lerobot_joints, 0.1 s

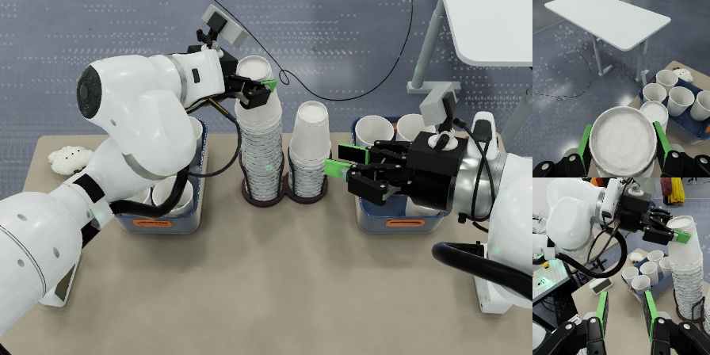R joints 24 -38 1 -139 80 141 -66, 427 -102 452, 44 86 -26, 79 -51 -34, 44. L joints -34 6 5 -103 -50 160 59, 665 19 382, 60 -62 -50, -72 -69 0, 68. Camera 0 -4 1058, 55 1 -83, 0 -100 -2
{"right_j1.pos": 23.8, "right_j2.pos": -37.7, "right_j3.pos": 1.2, "right_j4.pos": -139.4, "right_j5.pos": 80.1, "right_j6.pos": 141.3, "right_j7.pos": -66.3, "right_grip.pos": 49, "left_j1.pos": -33.8, "left_j2.pos": 5.7, "left_j3.pos": 5.1, "left_j4.pos": -103.0, "left_j5.pos": -50.3, "left_j6.pos": 160.2, "left_j7.pos": 58.8, "left_grip.pos": 76}

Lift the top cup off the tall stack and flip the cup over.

{"right_j1.pos": 23.8, "right_j2.pos": -37.7, "right_j3.pos": 1.2, "right_j4.pos": -139.4, "right_j5.pos": 80.1, "right_j6.pos": 141.3, "right_j7.pos": -66.3, "right_grip.pos": 49, "left_j1.pos": -33.8, "left_j2.pos": 6.0, "left_j3.pos": 4.7, "left_j4.pos": -103.7, "left_j5.pos": -52.7, "left_j6.pos": 161.3, "left_j7.pos": 61.3, "left_grip.pos": 77}
